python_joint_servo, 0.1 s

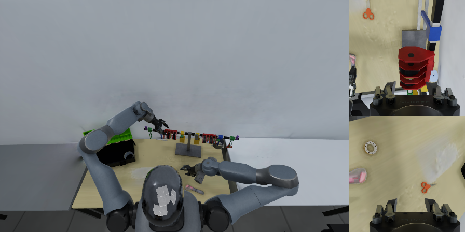R joints -115 -22 64 137 -9 0 -28, 317 -88 148, 25 52 -82, 37 73 58, 55. L joints 108 66 -69 -74 97 -4 -65, 547 25 350, -3 -58 -81, 98 -17 9, 62. Camera -111 -51 1242, 68 2 -74, 0 -100 -3
right.servo_j([-2.014, -0.392, 1.109, 2.385, -0.149, -0.005, -0.486])
right.gripper.move(0.055)
left.servo_j([1.884, 1.153, -1.203, -1.283, 1.698, -0.064, -1.135])
left.gripper.move(0.062)

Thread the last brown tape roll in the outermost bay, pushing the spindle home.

right.servo_j([-2.047, -0.560, 1.161, 2.365, -0.047, -0.030, -0.551])
right.gripper.move(0.056)
left.gripper.move(0.063)
